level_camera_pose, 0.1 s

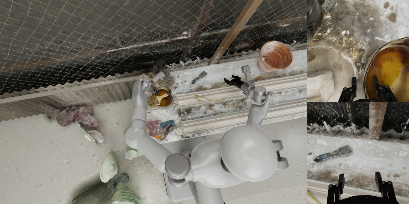R 540 1158 503, -33 64 69, 92 6 39, 58. L 26 1306 473, 35 90 27, 69 -5 -72, 31. Camera 1357, 1 96 27, 100 -1 0
R635790376467564569592506539058 L506826368535590527569495428031

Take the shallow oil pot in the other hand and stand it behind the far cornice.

R635790376466564569592506539058 L507828368535590527568495427003
